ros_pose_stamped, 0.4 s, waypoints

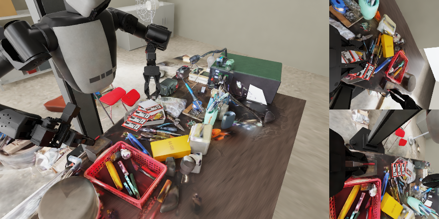R 162 -198 80, -2 64 -77, 100 3 0, 8. L 271 133 179, 34 -48 -81, -81 -59 0, 28. Camera 762 -529 733, -42 67 -61, 84 54 1
right_pose: {position: {x: 0.1624, y: -0.1978, z: 0.0802}, orientation: {x: -0.657, y: -0.673, z: -0.237, w: 0.244}}
right_gripper: {position: 0.0084}
left_pose: {position: {x: 0.2709, y: 0.1327, z: 0.1787}, orientation: {x: 0.848, y: -0.430, z: 0.274, w: 0.142}}
left_gripper: {position: 0.0278}

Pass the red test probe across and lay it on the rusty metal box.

right_pose: {position: {x: 0.1627, y: -0.1977, z: 0.0734}, orientation: {x: -0.655, y: -0.674, z: -0.237, w: 0.244}}
right_gripper: {position: 0.0000}
left_pose: {position: {x: 0.2710, y: 0.1327, z: 0.1786}, orientation: {x: 0.848, y: -0.430, z: 0.275, w: 0.141}}
left_gripper: {position: 0.0276}
